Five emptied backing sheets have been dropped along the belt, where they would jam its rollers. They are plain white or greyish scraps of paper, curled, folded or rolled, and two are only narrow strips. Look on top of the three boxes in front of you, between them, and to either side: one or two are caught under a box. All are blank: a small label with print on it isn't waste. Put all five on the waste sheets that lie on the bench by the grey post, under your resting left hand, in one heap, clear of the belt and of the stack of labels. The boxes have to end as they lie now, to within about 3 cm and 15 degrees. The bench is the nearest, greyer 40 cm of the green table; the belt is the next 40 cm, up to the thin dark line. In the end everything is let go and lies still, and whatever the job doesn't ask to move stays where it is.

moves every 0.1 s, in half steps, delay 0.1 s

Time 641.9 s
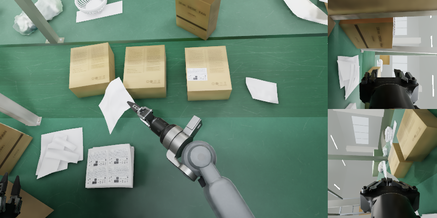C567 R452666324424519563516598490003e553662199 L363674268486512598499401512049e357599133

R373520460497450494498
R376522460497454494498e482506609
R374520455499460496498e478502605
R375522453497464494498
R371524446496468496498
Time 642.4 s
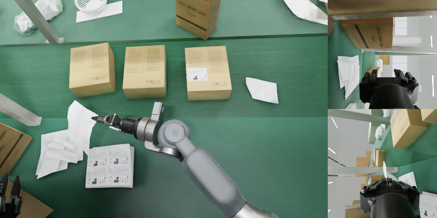C567 R420671313407525527524597496003e548665223 L363674268486512598499401512049e357599133

R374520449497474497498e443510575
R377524446495478497498e445504571
R378526445496480496498
R410546471497484497498
R442564498497488500498e465492550
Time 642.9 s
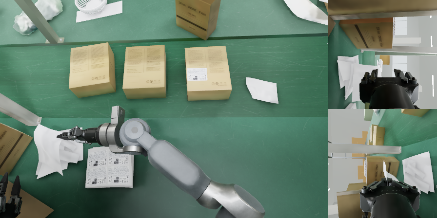C567 R389677299404528506528596498003e534667239 L363674268486512598499401512049e357599133

R486578529e494480548
R506580537
R515578540
R513576539e497482535
R511562533e502476541
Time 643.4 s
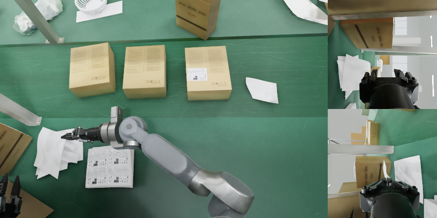C567 R386694305404527502527596498003e529666247 L363674268486512598499401512049e357599133

R513554529
R508532517500502497522
R501514507500500497522e508480527
R497502500500500500518e511480528
R503504503501498499505
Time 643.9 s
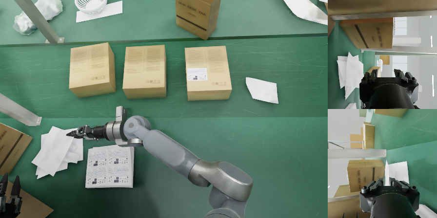C567 R387702309404528502528596498020e530662253 L363674268486512598499401512049e357599133

R503504503
hold
hold
hold
hold
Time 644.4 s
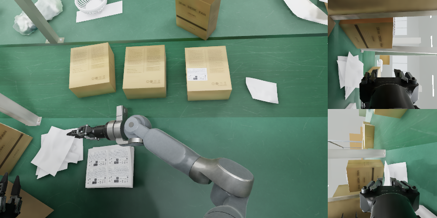C567 R388703309404528502528596498023e531660255 L363674268486512598499401512049e357599133

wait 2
R517498507
R533496516
R565490536501512499500
R585480547503522497500e579468489
R601470550506540497500e597474456
R605466546507552496500
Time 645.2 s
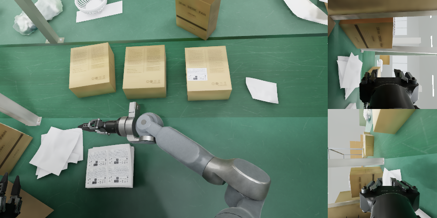C567 R402701318406529515529596496023e541657252 L363674268486512598499401512049e357599133

R604460533504558499500
R606460531504558499500
R614466529503556500505
R623474524503554500505e535506401
R631490515500552500505e528506400
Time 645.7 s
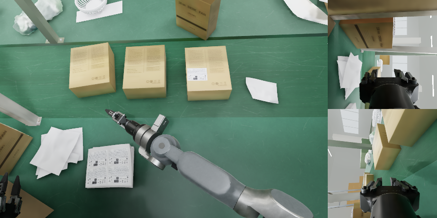C567 R431693330427530561527595486025e559655232 L363674268486512598499401512049e357599133

R631496509499550501500
R634504503497546500500
R633506502496542501500
R635510498496540501500e516488422
R635512495496538501500e509492420
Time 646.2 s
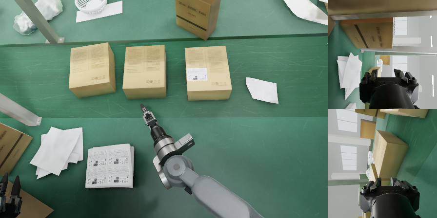C567 R466693334459531586518595474028e565653213 L363674268486512598499401512049e357599133

R637518491494538503505
R638518492496536501505
R638516492496534501505
R638516492496534501500e491494430
R638512492496532501500e482502425
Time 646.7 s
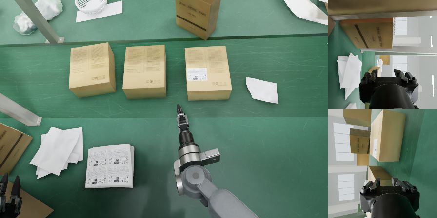C567 R500697333488534593507594467033e568649198 L363674268486512598499401512049e357599133

R639514491494532503500
R643510495496530501500
R643506495496530501500e486496454
R645504494494528500500e481500452
R642502494496526501500
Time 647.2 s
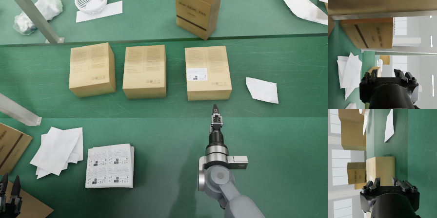C567 R535699331511538592495593462034e566647185 L363674268486512598499401512049e357599133

R645496497496522501505
R645492497496518501505e498490477
R645490497496518498505e493496480
R645492494496520501500
R626506503496516501500
